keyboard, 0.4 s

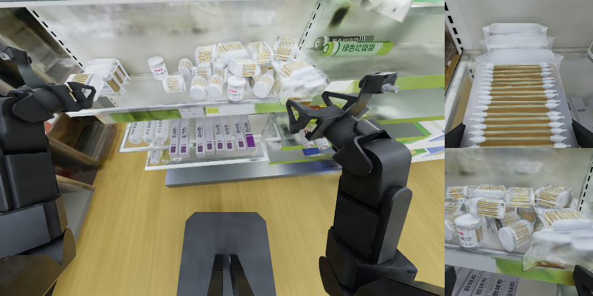R 207 220 260, -29 8 95, 96 0 29, 99. L -432 260 351, -4 38 92, 100 -1 5, 72. Base. Camera 343, 0 87 50, 100 0 0

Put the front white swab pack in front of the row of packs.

L> a14 f25 w3 k2 q2 x40
